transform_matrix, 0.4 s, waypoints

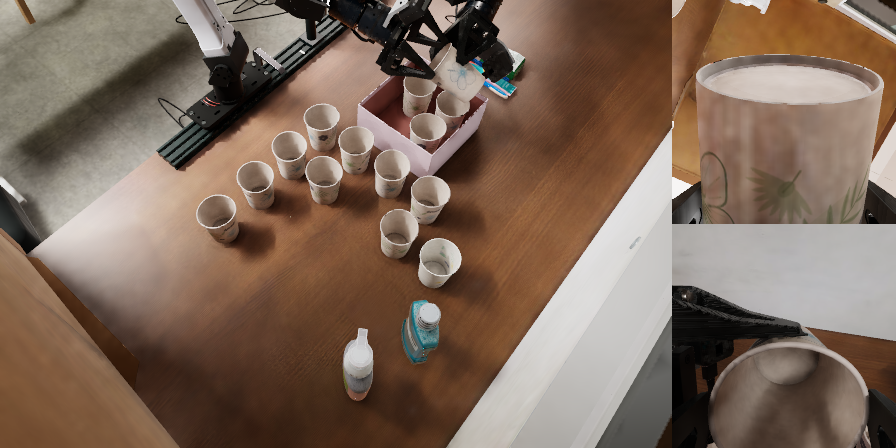R 382 -81 264, 92 24 -29, 25 -97 1, 71. L 406 -70 249, 25 -97 -2, 45 10 89, 67. Camera 665 -661 871, -30 35 -89, 76 65 0
right matrix: 0.284 0.253 0.925 0.382 0.081 -0.967 0.240 -0.081 0.956 0.007 -0.295 0.264; gripper: 0.071
left matrix: 0.856 0.454 0.246 0.406 0.226 0.098 -0.969 -0.070 -0.465 0.885 -0.018 0.249; gripper: 0.067

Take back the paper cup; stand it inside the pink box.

right matrix: 0.284 0.242 0.928 0.382 0.078 -0.970 0.229 -0.083 0.956 0.008 -0.295 0.264; gripper: 0.065
left matrix: 0.856 0.454 0.246 0.403 0.226 0.098 -0.969 -0.057 -0.465 0.885 -0.018 0.249; gripper: 0.092
